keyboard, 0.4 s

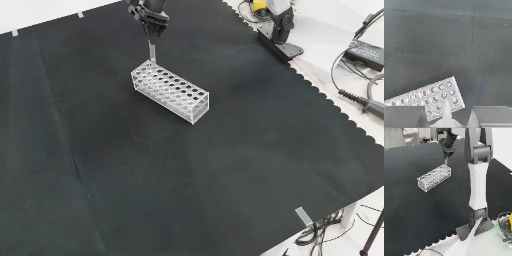R -135 586 815, -47 84 -28, -51 0 86, 13. Camera 762, -2 78 63, 100 3 0

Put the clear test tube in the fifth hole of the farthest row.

> a2 r34 s2 x13
